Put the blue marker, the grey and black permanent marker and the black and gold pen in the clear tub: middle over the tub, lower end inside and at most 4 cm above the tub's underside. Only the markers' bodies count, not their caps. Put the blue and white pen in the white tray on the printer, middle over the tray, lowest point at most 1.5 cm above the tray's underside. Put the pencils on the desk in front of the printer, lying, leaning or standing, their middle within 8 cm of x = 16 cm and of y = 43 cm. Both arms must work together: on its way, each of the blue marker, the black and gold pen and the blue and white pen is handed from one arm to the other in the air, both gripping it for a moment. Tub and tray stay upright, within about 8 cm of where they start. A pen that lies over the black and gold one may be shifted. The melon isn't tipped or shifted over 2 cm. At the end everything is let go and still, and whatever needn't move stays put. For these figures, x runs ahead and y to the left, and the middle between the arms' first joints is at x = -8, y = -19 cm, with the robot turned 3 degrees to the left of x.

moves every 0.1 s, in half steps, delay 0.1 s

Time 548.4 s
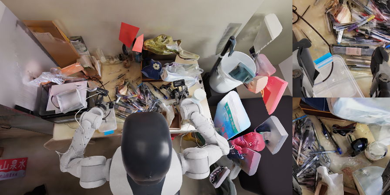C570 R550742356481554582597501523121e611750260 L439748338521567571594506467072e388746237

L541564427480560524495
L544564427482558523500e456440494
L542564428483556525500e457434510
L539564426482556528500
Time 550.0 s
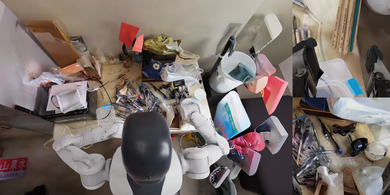C570 R550742356481554582597501523121e611750260 L468789288516598508483510402063e384732259

hold
hold
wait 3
L503518501501506502500
L506538501503514501500
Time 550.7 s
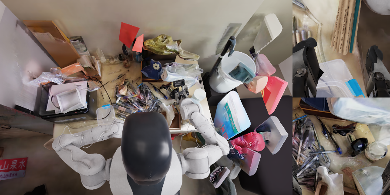C570 R550742356481554582597501523121e611750260 L468790288516598508482511402063e384731260

L510562496500520500500e502500503
L510576494499524498500e504502507
L505576497500516500500
L501572494498506501500
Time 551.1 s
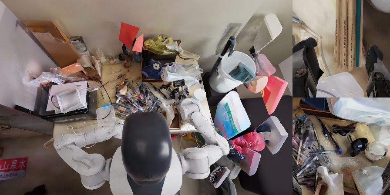C570 R550742356481554582597501523121e611750260 L470802289517598508469513406063e384732260

L502560492
L500548493
L502534496
L502524496
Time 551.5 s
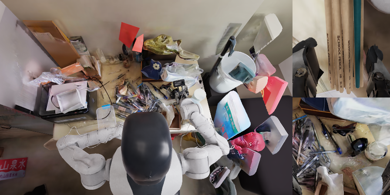C570 R550742356481554582597501523121e611750260 L470814289517598507468512406063e386736258

L502512496
L502504496
L503500498
hold
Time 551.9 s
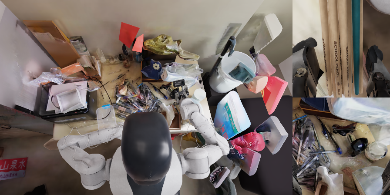C570 R550742356481554582597501523121e611750260 L470816288517598507468512406063e386736258

hold
hold
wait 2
L500500500500500500460
L500500500500500500460
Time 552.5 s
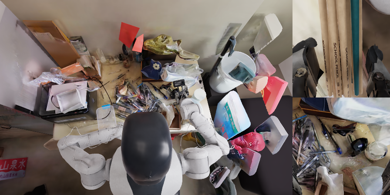C570 R550742356481554582597501523121e611750260 L470816288517598506468512406057e386737258

L500500500500500500460
L500500500500500500464
L500500500500500500464
L500500500500500500464
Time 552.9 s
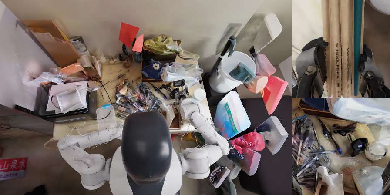C570 R550742356481554582597501523121e611750260 L470816288517598506468512406037e386736258

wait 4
L500470500
L500442500
L503400508
L501376509
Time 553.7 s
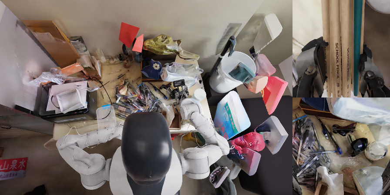C570 R550742356481554582597501523121e611750260 L470808287517599504467510406037e385734259

L490366514500498500490
L478370514497496502490e477412535
L432412524496484500490e451398486
L390452529494476501490
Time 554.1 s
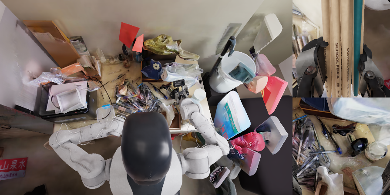C570 R550742356481554582597501523121e611750260 L466784287517599500470505405037e381721262

L367482522497468502490
L368494524504466500490
L366502516510464501490
L365502514514462503490
